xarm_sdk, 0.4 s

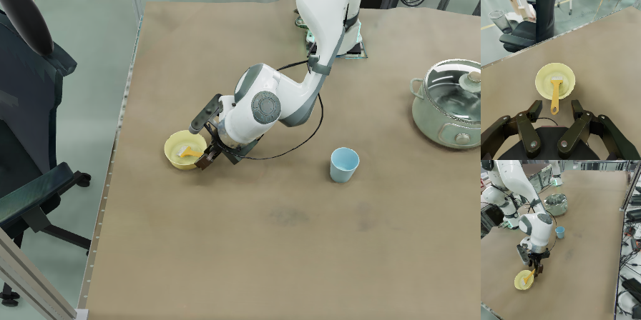R 512 -399 65, -25 -41 -88, -85 52 1, 64. Camera 1285 -299 1212, -55 -1 -84, -2 100 1
arm.set_servo_cartesian([511.7, -398.8, 64.8, 179.6, -28.6, -121.2])
arm.set_gripper_position(850)

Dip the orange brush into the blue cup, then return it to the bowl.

arm.set_servo_cartesian([516.0, -399.2, 55.4, 179.7, -28.1, -121.3])
arm.set_gripper_position(782)
